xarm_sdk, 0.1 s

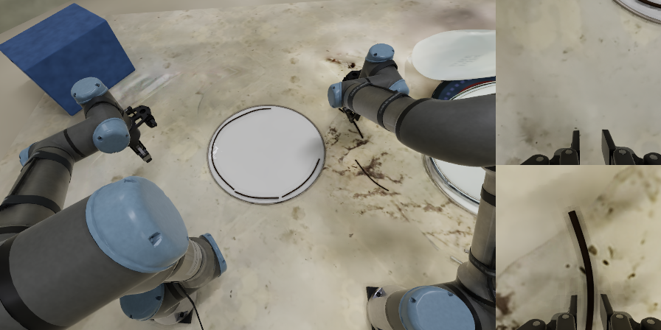R 702 -303 25, 0 0 -100, 40 -92 0, 24. L 415 463 171, 0 0 -100, -67 -74 0, 24. Camera -7 3 873, 49 12 -86, 7 -99 -10
right.set_servo_cartesian([701.6, -303.1, 24.5, 179.8, 0.0, 23.4])
right.set_gripper_position(236)
left.set_servo_cartesian([415.2, 463.5, 171.1, 180.0, 0.1, -42.2])
left.set_gripper_position(232)

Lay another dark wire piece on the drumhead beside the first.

right.set_servo_cartesian([703.4, -305.1, 14.4, 179.9, 0.1, 23.3])
right.set_gripper_position(229)
left.set_servo_cartesian([414.9, 463.3, 171.2, 180.0, 0.2, -42.1])
left.set_gripper_position(231)
